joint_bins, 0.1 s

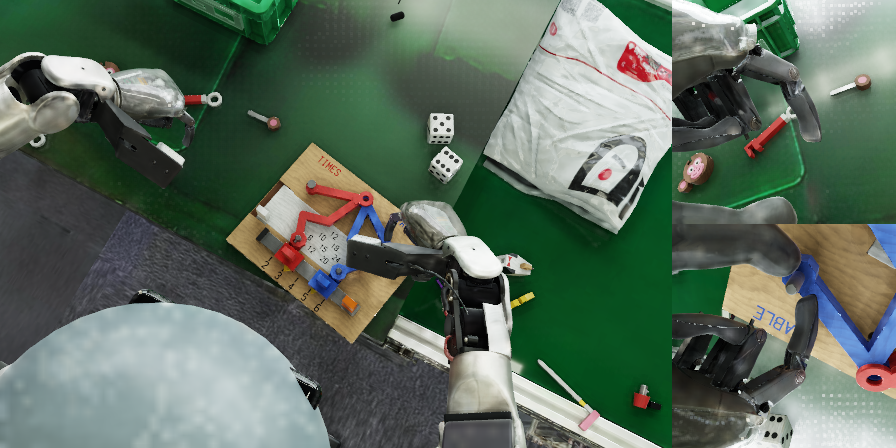R joints -45 3 36 -38 64 23 -22, 427 -39 46, -25 28 -93, 80 59 -4, 16, tips 90 104 103, 39 134 131, 15 103 70, -4 109 76, -20 104 68. L joints -37 52 -40 -93 -20 -43 -5, 375 314 164, -26 -16 -95, -89 43 16, 38, tips 96 -103 97, 41 -149 134, 15 -102 70, -3 -112 70, -17 -107 70. Camera 141 -94 1157, 24 13 -96, 47 -88 0

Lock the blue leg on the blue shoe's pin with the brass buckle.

129 125 127 117 127 137 130 58 128 128 128 128 128 128 128 128 128 128 128 128 128 128 128 135 133 134 128 133 133 137 173 129 130 128 128 124 128 128 128 128 128 128 128 128 128 128
